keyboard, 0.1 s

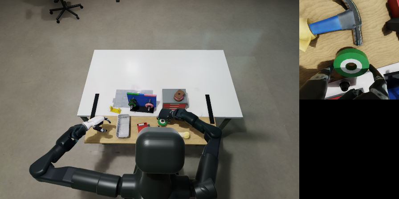R 84 1217 573, 0 100 7, -93 -2 36, 68, tips 8 78 177, 8 162 189, -5 90 119, -23 94 124, -42 95 121. L -294 1081 470, 47 87 -17, 29 3 96, 50, tips -14 103 166, -14 176 173, 1 110 113, 22 112 112, 38 116 113. Camera 1257, -1 85 53, 100 1 0

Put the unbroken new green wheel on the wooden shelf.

R> a1 w5 i2 q1 l1 x11 L> z5
